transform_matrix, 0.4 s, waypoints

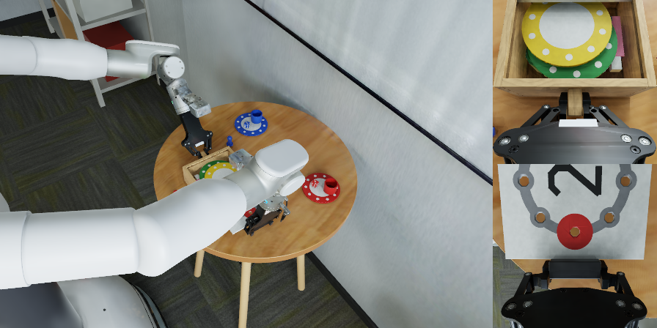R 548 -172 58, -1 19 -98, 100 5 0, 50. L 534 113 45, 3 -61 -79, -100 -4 0, 14. Camera 223 -614 911, 35 56 -75, 86 -51 2
right matrix: -0.054 0.999 -0.008 0.548 0.981 0.054 0.185 -0.172 0.185 0.002 -0.983 0.058; gripper: 0.050
left matrix: 0.035 -0.999 0.026 0.534 -0.790 -0.044 -0.612 0.113 0.612 0.001 -0.791 0.045; gripper: 0.014

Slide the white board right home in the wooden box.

right matrix: -0.051 0.999 -0.011 0.545 0.981 0.053 0.189 -0.129 0.190 -0.001 -0.982 0.056; gripper: 0.008
left matrix: 0.033 -0.999 0.021 0.534 -0.787 -0.039 -0.616 0.113 0.616 0.004 -0.788 0.045; gripper: 0.000
